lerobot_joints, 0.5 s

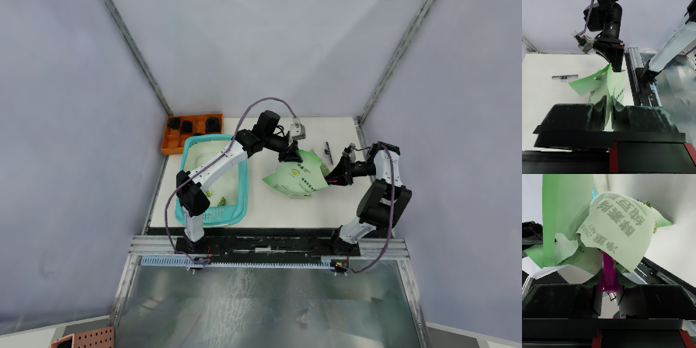R joints -23 94 75 -93 -58 -21, 231 -255 217, 16 86 -48, -17 -45 -87, 20. L joints -45 110 111 -33 48 20, 278 -133 305, -12 -93 -35, -99 9 9, 10. Camera -162 -7 970, 49 3 -87, 2 -100 -3
{"right_j1.pos": -22.8, "right_j2.pos": 94.0, "right_j3.pos": 74.5, "right_j4.pos": -92.8, "right_j5.pos": -58.4, "right_j6.pos": -20.8, "right_grip.pos": 23, "left_j1.pos": -44.7, "left_j2.pos": 110.3, "left_j3.pos": 111.2, "left_j4.pos": -32.9, "left_j5.pos": 48.1, "left_j6.pos": 19.6, "left_grip.pos": 11}

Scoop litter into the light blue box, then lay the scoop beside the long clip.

{"right_j1.pos": -25.9, "right_j2.pos": 88.1, "right_j3.pos": 78.6, "right_j4.pos": -92.6, "right_j5.pos": -62.3, "right_j6.pos": -17.0, "right_grip.pos": 0, "left_j1.pos": -34.8, "left_j2.pos": 101.7, "left_j3.pos": 86.1, "left_j4.pos": -6.4, "left_j5.pos": 60.4, "left_j6.pos": 12.7, "left_grip.pos": 0}
